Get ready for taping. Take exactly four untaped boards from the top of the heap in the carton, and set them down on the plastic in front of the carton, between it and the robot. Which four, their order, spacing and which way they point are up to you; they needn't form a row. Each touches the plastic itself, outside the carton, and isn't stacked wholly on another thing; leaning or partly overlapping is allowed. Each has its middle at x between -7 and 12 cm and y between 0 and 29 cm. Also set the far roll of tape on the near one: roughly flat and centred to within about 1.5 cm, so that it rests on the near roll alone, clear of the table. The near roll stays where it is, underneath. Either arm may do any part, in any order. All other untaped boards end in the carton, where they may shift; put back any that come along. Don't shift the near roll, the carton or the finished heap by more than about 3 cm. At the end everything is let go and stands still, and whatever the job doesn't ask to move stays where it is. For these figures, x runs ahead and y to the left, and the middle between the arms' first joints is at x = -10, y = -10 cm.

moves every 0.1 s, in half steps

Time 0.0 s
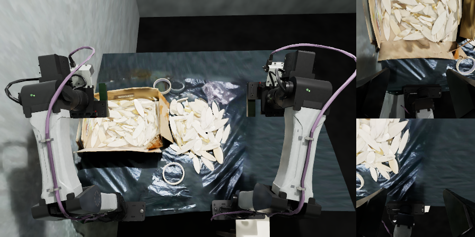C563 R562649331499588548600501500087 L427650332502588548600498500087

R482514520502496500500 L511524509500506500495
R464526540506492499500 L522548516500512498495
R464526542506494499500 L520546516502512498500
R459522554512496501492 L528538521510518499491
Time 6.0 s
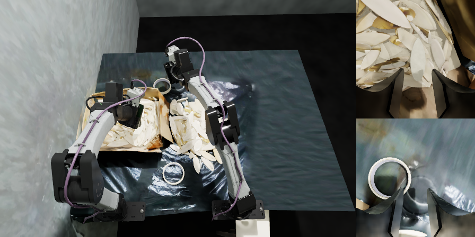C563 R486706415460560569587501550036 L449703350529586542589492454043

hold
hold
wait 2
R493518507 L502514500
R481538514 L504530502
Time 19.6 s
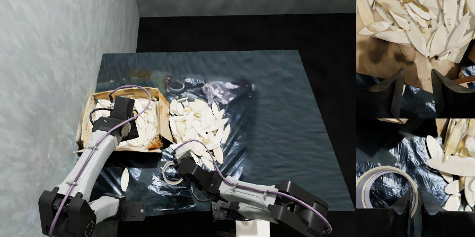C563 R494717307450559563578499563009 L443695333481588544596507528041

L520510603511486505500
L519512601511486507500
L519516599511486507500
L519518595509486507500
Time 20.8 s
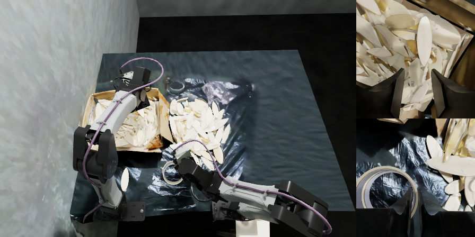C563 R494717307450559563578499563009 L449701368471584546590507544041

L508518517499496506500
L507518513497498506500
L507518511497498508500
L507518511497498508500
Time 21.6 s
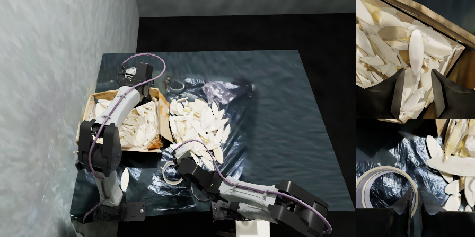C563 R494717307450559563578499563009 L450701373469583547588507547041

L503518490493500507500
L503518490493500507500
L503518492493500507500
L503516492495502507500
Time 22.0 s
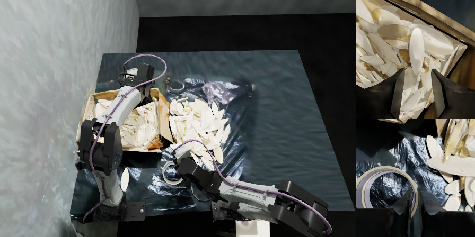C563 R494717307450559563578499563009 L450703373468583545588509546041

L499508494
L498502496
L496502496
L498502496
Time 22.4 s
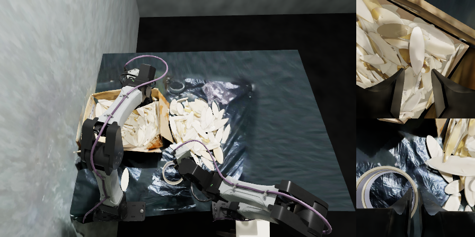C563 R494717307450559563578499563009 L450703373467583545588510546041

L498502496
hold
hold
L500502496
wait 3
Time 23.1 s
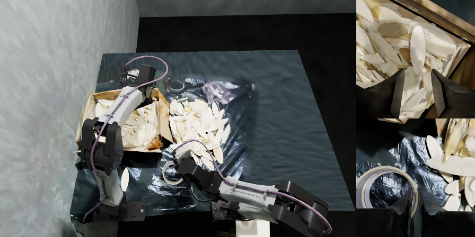C563 R494717307450559563578499563009 L450704372466583544588511546041

hold
hold
L500496502
R500500498500500500523 L498510504
R500500498500500500523 L497522508
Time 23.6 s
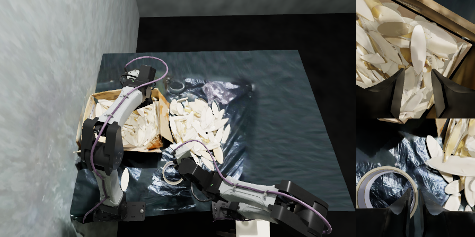C563 R494717307450559563578499563021 L450705371466583544588512546041

R500484500500500500519 L493538513
R500466500 L492548521504498498500
R502440502 L490554523
R497412506 L492558523
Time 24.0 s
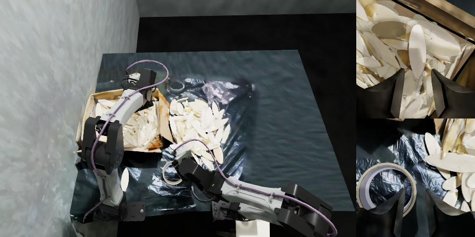C563 R495714307451560562578499563031 L450710372466583544589512545041

R513404511 L492548519
R531420511 L492536519
R543440510 L492526517
R539456504495496494500 L493520515
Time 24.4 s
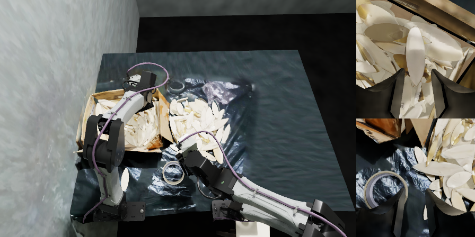C563 R499702310451558565580500560031 L450713373466583545589511545041

R528462501495492494500 L491520511
R522462500498492498500 L493520511
R516462501500492500500 L493520509
R510462501500492502500 L493520509
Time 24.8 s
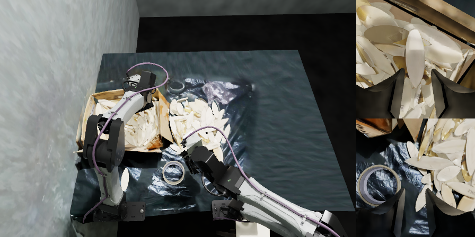C563 R504700310453561564580499560031 L449714374466582545588511545041

R506462503502492504500 L495516507
R504462504502494504500 L498508504
R502460504503494506500 L502502504
R503458506505494506500 L504500504
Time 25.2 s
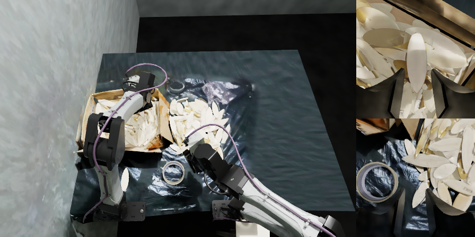C563 R506698310453563562579499561031 L448716374466583545588511546041

R499462506505494508500 L504500502
R496466502505494506500
R492470501505494506500
R492468503505496508500
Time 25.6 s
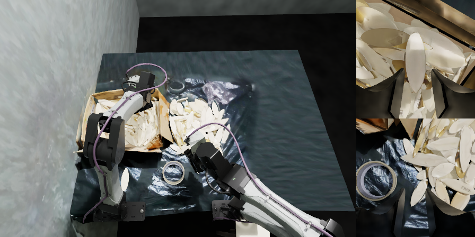C563 R507698310453563562579499561031 L449716374467583545588510546041

R490468505505496508500
R490468505507496507500
R490472505505496506500
R494482503
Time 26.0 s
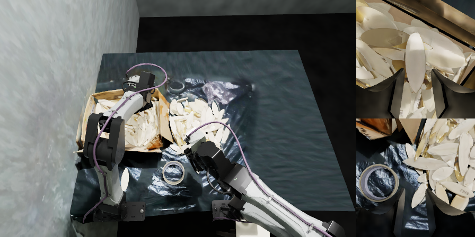C563 R506694311450560562578500562031 L449716374467583545588510546041

R498492502
hold
R502504500
hold
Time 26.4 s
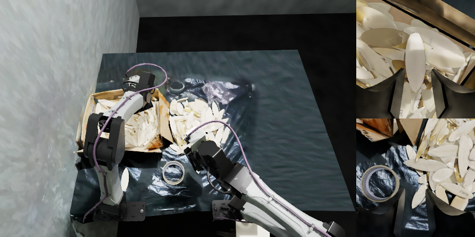C563 R506693311450560562578500563031 L449716374467583545588510546041

hold
L500498500500500500460
L500498500500500500460
L500498500500500500475
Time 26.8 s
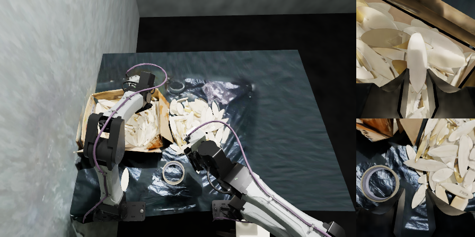C563 R506693311450560562578500563031 L449716374467583545588510546026

L500498500500500500475
L500498500500500500475
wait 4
L500486496
L501472492
L502444478
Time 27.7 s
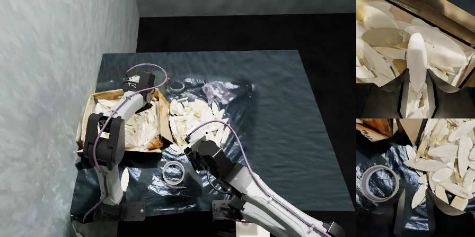C563 R506693311450560562578500563031 L448716373467584544588511546026

L503416466
L503404445502506498490
L504398431506508495490
L504410415505512493490
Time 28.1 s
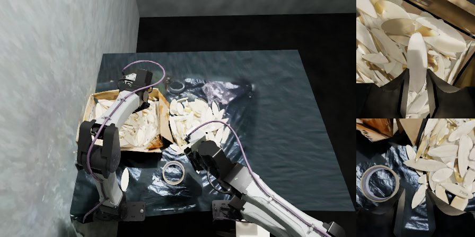C563 R506693311450560562578500563031 L448705368468583545589509545026

L503448423500512496490
L506466417494514497490
L510470415494516497490
L509464399494518497490
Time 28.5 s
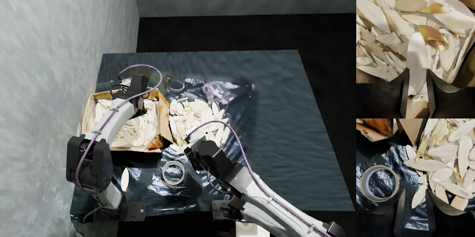C563 R506693311450560562578500563031 L447700357471585544591509541026

L510460419498516496490
L508462419500516496490
L508474411498516496490
L506480393494518497490
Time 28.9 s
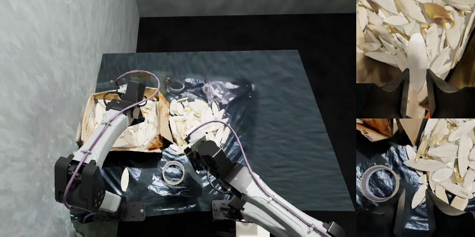C563 R506693311450560562578500563031 L447695345476585546593507536026

L508480413496516498490
L508484415496516496490
L508492409496516496490
L504498391494516497490
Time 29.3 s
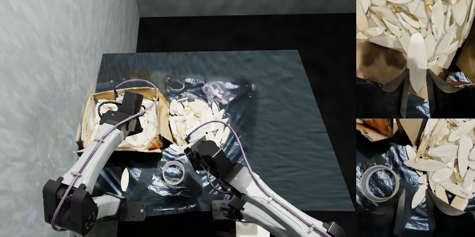C563 R506693311450560562578500563031 L448692334480586546595506530026

L504494411496514498490
L504496413496514496490
L504502409494516497490
L504508391492516497490
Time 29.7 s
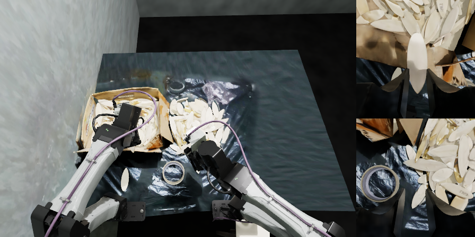C563 R506693311450560562578500563031 L448691322484587547597505524026

L504504411494514499490
L502506411494514499490
L499510406492512499490
L498512390492514497490
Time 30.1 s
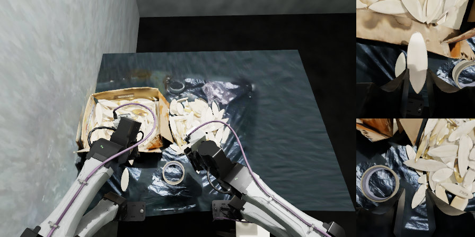C563 R506693311450560562578500563031 L449690310488587547599505516026

L498508410494510497490
L496532418492508497490
L497558422488510497490
L496574418488514497490
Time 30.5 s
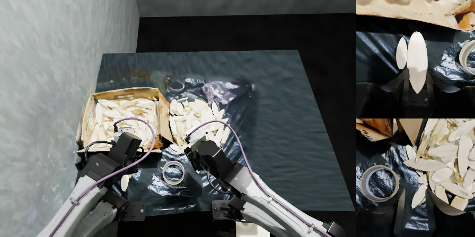C563 R506693311450560562578500563031 L449694299492589545600504509026

L496580440491512495490
L501586466495512492490
L503590486495510492490
L510568501501510492490
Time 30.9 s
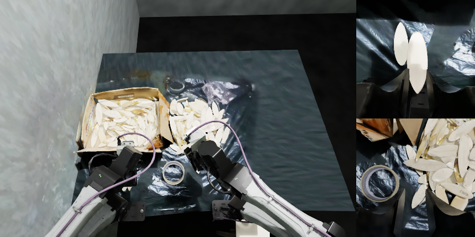C563 R506693311450560562578500563031 L447708291494592539600505504026

L513554511507508491490
L515546515509508491490
L513546511509506493490
L511540511509504493490
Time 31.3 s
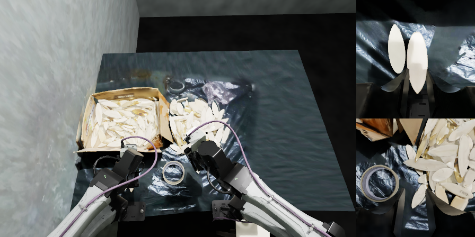C563 R506694311450560562578500563031 L447716291496592539600504501026

L511532511509502493490
L509528509507502493490
L509524509507502493490
L509524507507502493490
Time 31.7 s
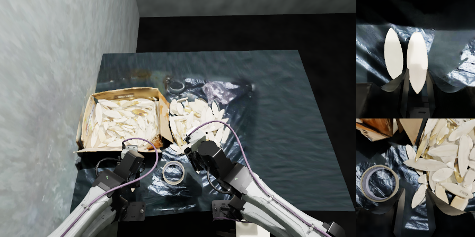C563 R506694311450560562578500563031 L448719292497591540600503501026

L507524505506502495490
L507524505506502495490
L506520503506502495490
L504516504504502496490
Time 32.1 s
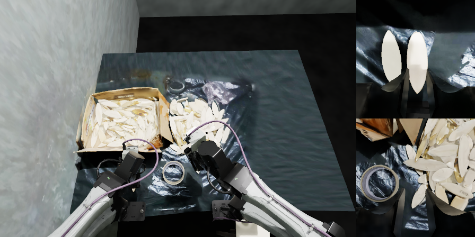C563 R506694311450560562578500563031 L448721292498591541600502501026

L504510502
L504508502
L504510500
L504510500
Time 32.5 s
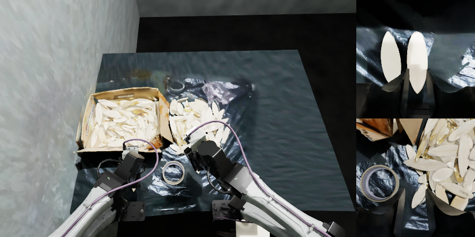C563 R506694311450560562578500563031 L448722293498591542600502501026

L502506500
L502502502
hold
hold
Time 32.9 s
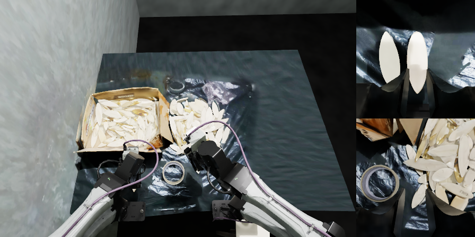C563 R506694311450560562578500563031 L448723292499591542600501500026

hold
hold
hold
L500500500500500500515
L500500500500500500515
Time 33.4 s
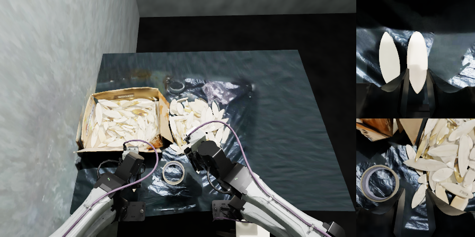C563 R506694311450560562578500563031 L448723293499591542600501500032

L500500500500500500514
hold
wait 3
L500486500
L500474500
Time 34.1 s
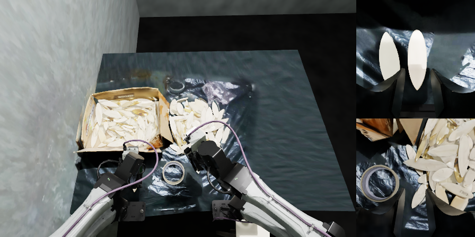C563 R506694311450560562578500563031 L448723293499591542600501500039

L500428500500508502500
L500384500500516502500
L500354504502528504500
L494356497501538508500
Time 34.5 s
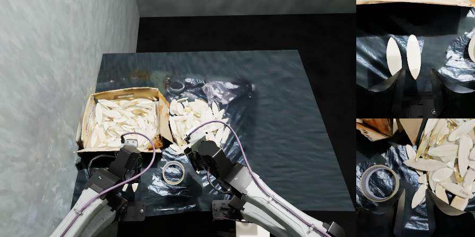C563 R506694311450560562578500563031 L450705296504588548600499493039

L485388513495546513500
L479414538493552515500
L481454560491550515500
L491478573495552511500
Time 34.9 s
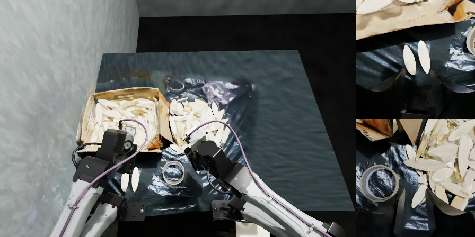C563 R506694311450560562578500563031 L446693303507589545597505476039

L500486582500550504500
L507482570508538499500
L510476581514536499500
L508478588514534499500
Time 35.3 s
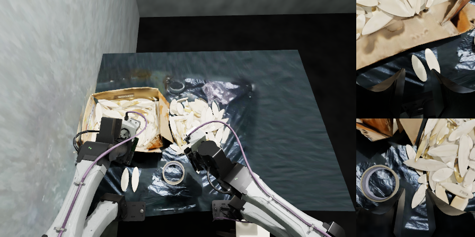C563 R506694311450560562578500563031 L445694312512591540591506460039

L502478606514534499500
L504480584512526497500
L506486584512528497500
L504482588514530497500
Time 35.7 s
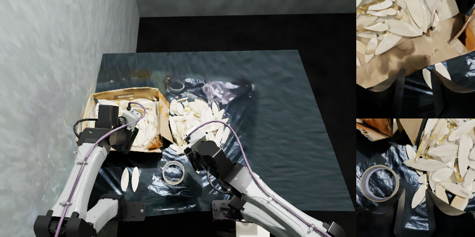C563 R506694311450560562578500563031 L443694323517590540586506449039

L502484606514532497500
L504486584512526497500
L504488582512526497500
L504490588512528497500
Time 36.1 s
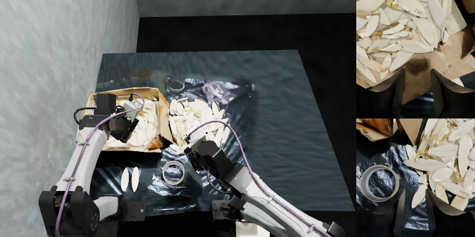C563 R506694311450560562578500563031 L442695335522589540580507440039

L500494604512530497500
L501494580510524497500
L503494580510526497500
L504494584510528497500
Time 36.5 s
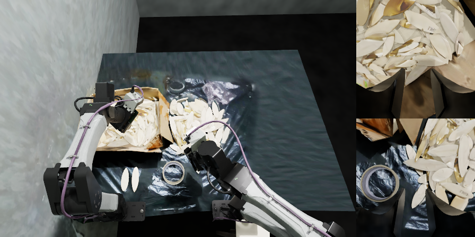C563 R506694311450560562578500563031 L441696346526588540573509432039

L501500600510530495500
L501504574506524495500
L503504572506526495496
L503502580508528495500
